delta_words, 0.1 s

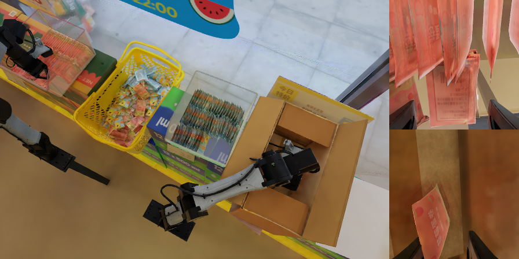R 297 828 156, 43 90 8, 81 -34 -47, 33. L -657 893 611, 5 100 6, 84 -1 -54, 62. Camera 1208, -1 93 37, 100 1 0

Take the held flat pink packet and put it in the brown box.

R up 14 near 2 tipnear 1 ccw 1 tipright 2 open 2 L right 2 down 17 away 1 tipnear 2 tipleft 1 close 1
